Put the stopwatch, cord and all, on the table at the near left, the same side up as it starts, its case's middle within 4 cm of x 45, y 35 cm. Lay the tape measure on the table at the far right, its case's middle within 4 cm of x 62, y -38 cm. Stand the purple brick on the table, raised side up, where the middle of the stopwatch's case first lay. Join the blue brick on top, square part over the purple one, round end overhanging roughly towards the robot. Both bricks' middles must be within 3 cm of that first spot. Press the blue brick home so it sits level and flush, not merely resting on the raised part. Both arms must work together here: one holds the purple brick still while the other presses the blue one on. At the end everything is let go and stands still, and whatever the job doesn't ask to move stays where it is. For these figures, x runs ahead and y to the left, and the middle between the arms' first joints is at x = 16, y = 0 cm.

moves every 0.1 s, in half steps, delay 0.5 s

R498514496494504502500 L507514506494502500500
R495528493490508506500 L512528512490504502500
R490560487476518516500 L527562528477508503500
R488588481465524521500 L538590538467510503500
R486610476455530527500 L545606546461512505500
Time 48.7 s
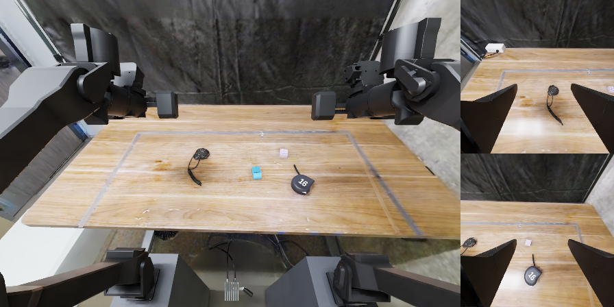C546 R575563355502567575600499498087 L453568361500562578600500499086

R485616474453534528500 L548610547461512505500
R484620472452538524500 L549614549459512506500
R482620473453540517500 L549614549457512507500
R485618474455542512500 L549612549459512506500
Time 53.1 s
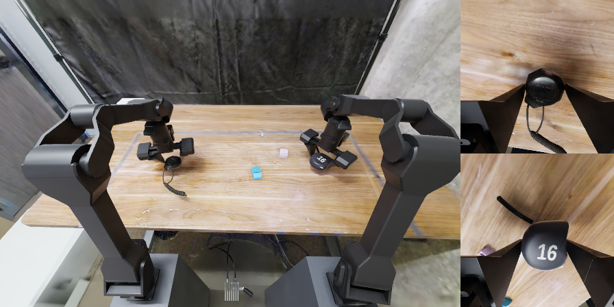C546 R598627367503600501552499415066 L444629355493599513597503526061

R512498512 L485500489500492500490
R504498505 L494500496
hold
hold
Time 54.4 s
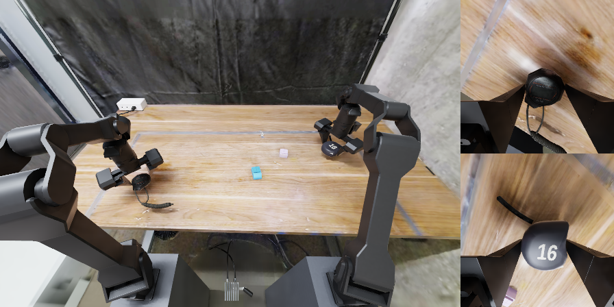C546 R612629381503600501544499410066 L425632339489599509581504559061

R500498500500500500509 L500498500502500499509
R500496500500500500518 L500494500500500500522
R500494500500500500507 L500492500500500500510
R500496500500500500510 L500494500500500500511
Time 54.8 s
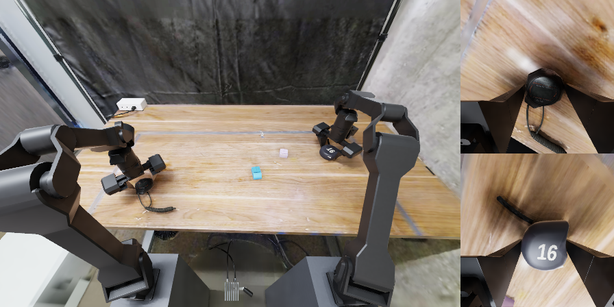C546 R612634381503600501544499410066 L425638339489599509581504559061

hold
hold
hold
R499490498 L499484503
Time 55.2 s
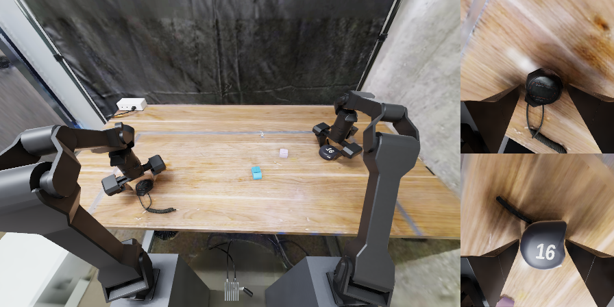C546 R612633381503600501544500410089 L425638339489599509581504559089

R499480498 L500468500
R499458498 L512444502
R500444500502500499500 L522432502500504500500
R488440492507494497500 L562450509500514500477
R477444481510488494500 L595476515500522500477
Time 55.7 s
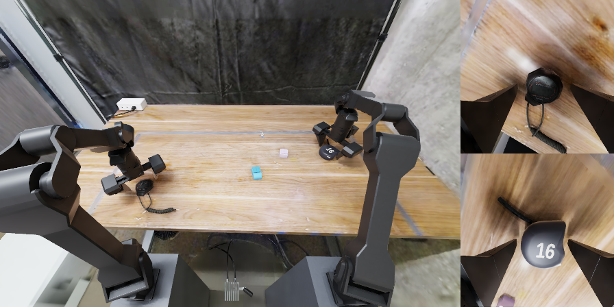C546 R613633381503600501544500410086 L425637339489599509581504559086

R453470465518476486478 L622496518499528498490
R434492452525466481478 L631500517499528498510
R421510440529460477490 L635500517499528498500
R417508435531458476510 L633500518499526498500
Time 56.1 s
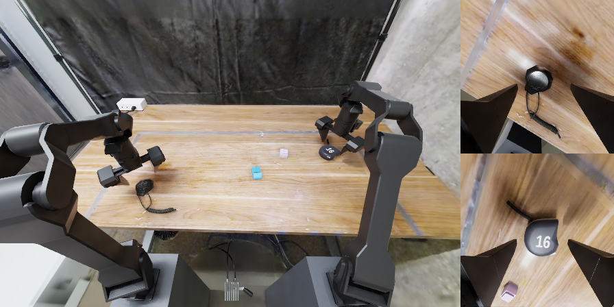C546 R612622381504600503544501410086 L430625340489599510583504555074

R414508434533456475500 L631500519499524498500
R412508435533454475500 L632502516497524499500
R412508435535454475500 L632500516498520501500
R414508434537452474500 L633500518500516500500
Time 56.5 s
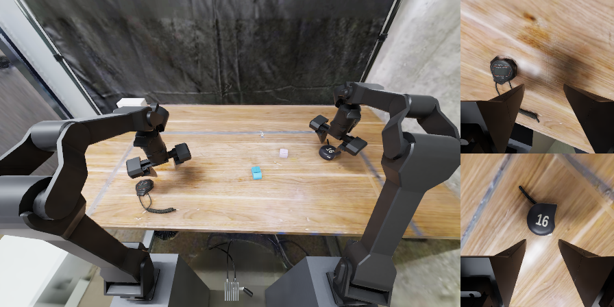C546 R599618372513597521563508423068 L456625344492599511592503538062

R417506435535454475500 L633500518500514500500
R420506438531456476500 L631498519499512498500
R434506450526464480500 L631498517499510498500
R446504460522470484500 L628498516500506500500
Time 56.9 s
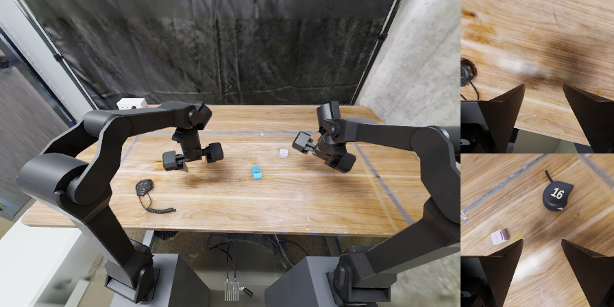C546 R580618359518586548585511449063 L482625348494599511597503522062

R465500473515480489500 L612498514500504500500
R478502483508488494500 L595500510500504500500
R492502492 L560500510
R497502497 L539500505
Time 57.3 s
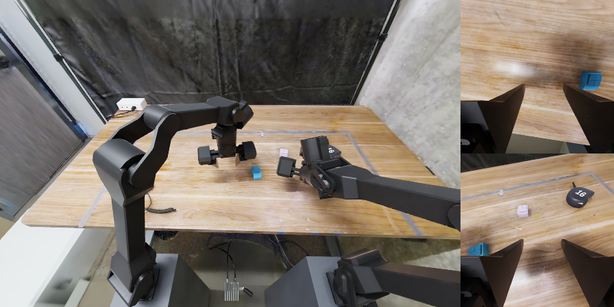C546 R565618347513572568597505476063 L505626351495599511599504514062

L517500504
L505500502
hold
hold
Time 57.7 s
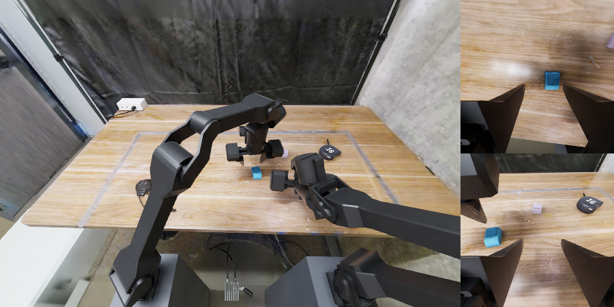C546 R558618342508564577599500489063 L528626354495599511599504510062

hold
hold
L503514507
L508528514500502500500
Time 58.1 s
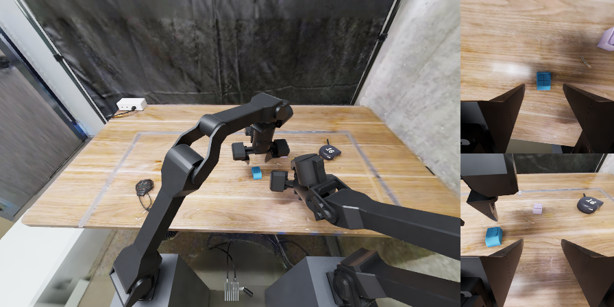C546 R558619342508564577599500489063 L530626354495599511599504511062

L508546514
L505556513
L502550506
L499536503
L500514500500500500460
L500504500500500500460
L501500502500500500468
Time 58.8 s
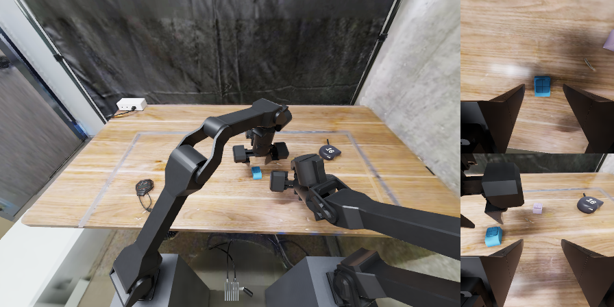C546 R558619342508564577599500489063 L531634356495599511599504510062

L501500502500500500488
L500500500500500500489
L499500498500500500489
L499500498500500500489
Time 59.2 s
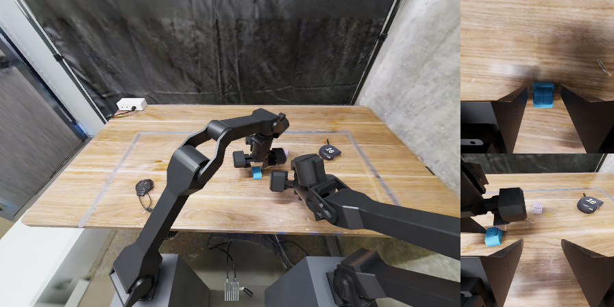C546 R558619342508564577599500489063 L531639357495599511599504510030

hold
hold
hold
hold
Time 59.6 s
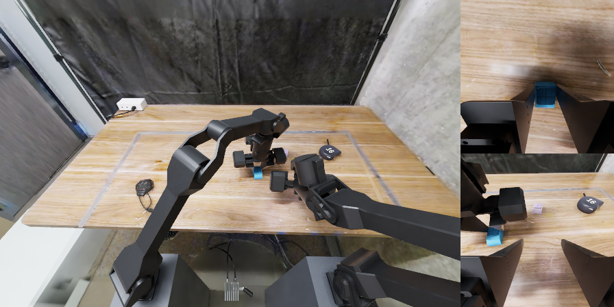C546 R558619342508564577599500489063 L531639357495599511599504510028

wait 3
L498486501
L498470501
R501500513502500499500 L484448509
R500498526504502498500 L468434516500496500490
R500496556508504499500 L431452533500490500490
R501498580513506499500 L404476546500486500490
R502496599516506498500 L387496556500484500490
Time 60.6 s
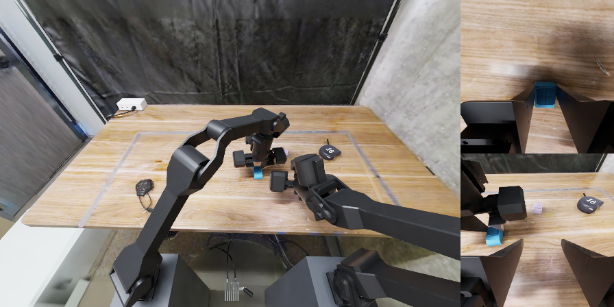C546 R558619342508564577599500489063 L531638357495599511599504510028

R502496603516506498500 L384498555500484500490
R500496589514506498500 L384496555500484500490
R500496572511506500500 L384494555500484500490
R498498548506504500500 L387496556500484500490
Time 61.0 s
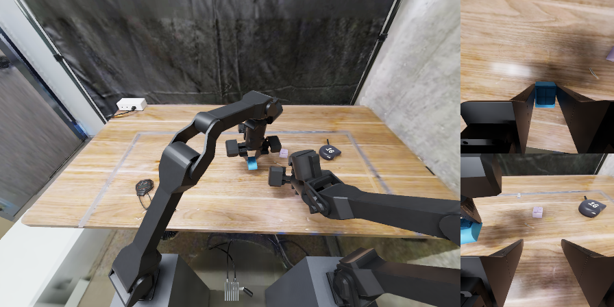C546 R559619351511560579599500487063 L519627363494599511599504516028

R500498530 L387496556500484500490
R501500513 L404496546500486500490
R500498504 L420496537500488500490
L450498525500494500490
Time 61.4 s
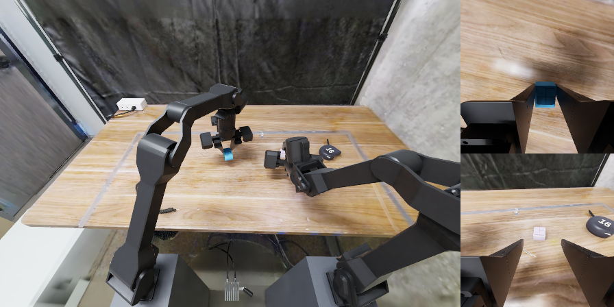C546 R558619369514553584599500483063 L495627374493599510596504527028

L468500516500496500490
L488500507
hold
hold
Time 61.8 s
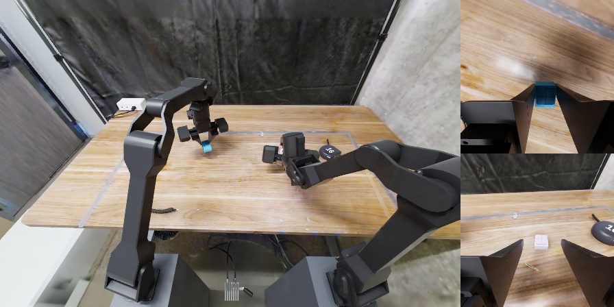C546 R559619373515552584598500482063 L476626383492599509593504537028

hold
hold
hold
R503506512494502500500
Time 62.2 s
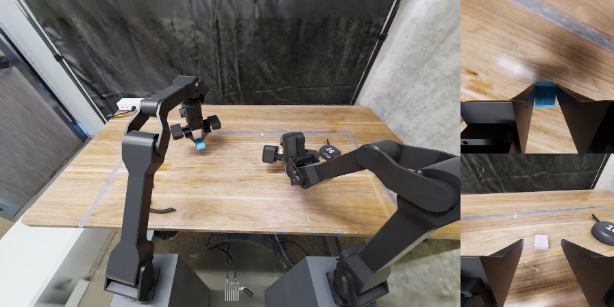C546 R559619373515552584598500482063 L472626385492599509592504538028

R507512523488506503500
R509526531484506504500
R508538534484508504500
R505542528490504502500
R503542518
R504534509
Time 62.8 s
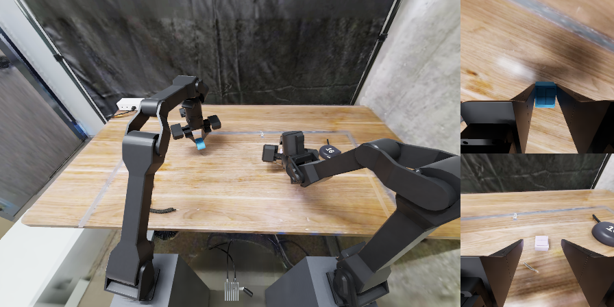C546 R559619374516554583598500481063 L472626385492599509592504538028

R503524507
R500512504500500500460
R501506502500500500460
R501500502500500500474
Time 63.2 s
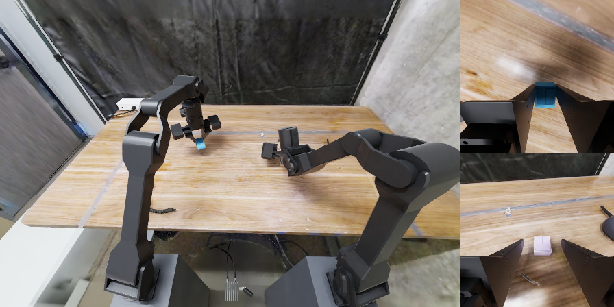C546 R560627380518561577597500477063 L472626385492599509592504538028

R502502499500500500495
hold
hold
R500502500498500501495
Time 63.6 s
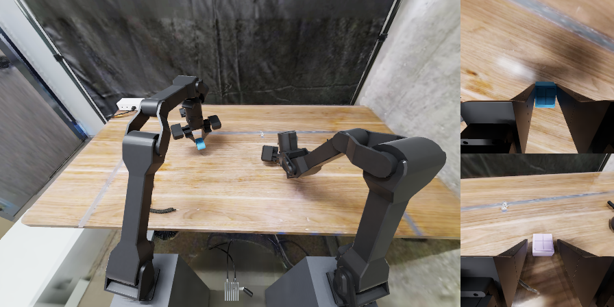C546 R561631381518561577597500477039 L472626385492599509592504538028

R500502500497502499505
hold
hold
hold
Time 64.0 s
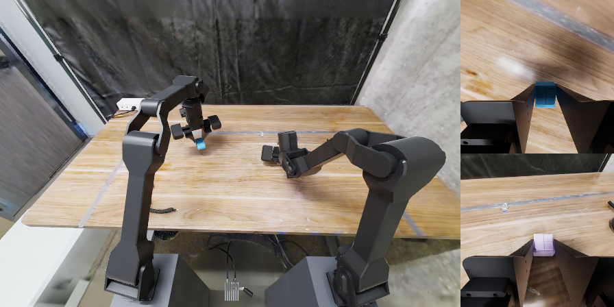C546 R561631381518561578597501477028 L472626385492599509592504538028

hold
hold
R493484499500496500500
R485468500500492500500
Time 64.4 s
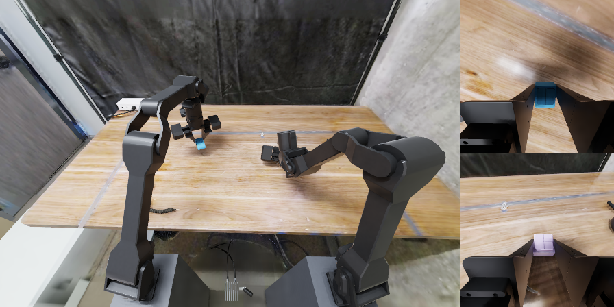C546 R561631381518561577597500477028 L472626385492599509592504538028

R447470503502474499500
R411482505502458499500
R423506502500464500500
R452522500500478500500
R483528501500492500500
R494524500
